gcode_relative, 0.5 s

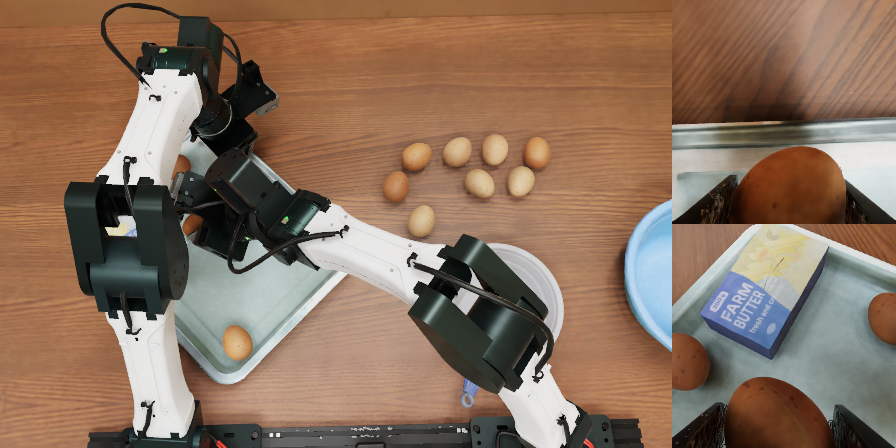R 319 236 97, 20 72 -66, 96 -27 0, 46. L 462 192 74, 10 -14 -98, -76 -65 1, 47. Camera 27 33 898, 34 0 -94, -3 -100 -1

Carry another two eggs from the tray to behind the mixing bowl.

T1 G91 G1 X5.3 Y-72.5 Z0.5 A-2.2 B1.9 C-8.9 S42.4
T2 G91 G1 X-14.5 Y-23.9 Z8.3 A-0.3 B1.5 C-2.4 S43.1
